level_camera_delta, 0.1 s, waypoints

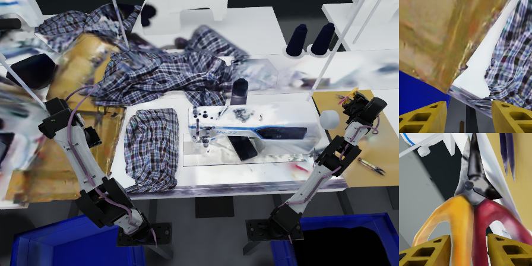R 713 870 762, 14 24 96, -43 89 -16, 31. L -413 716 419, -18 95 27, 85 0 53, 40. Camera 976, -2 84 55, 100 2 0

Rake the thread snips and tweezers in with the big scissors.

R495530491495500500469 L500499500499499500499
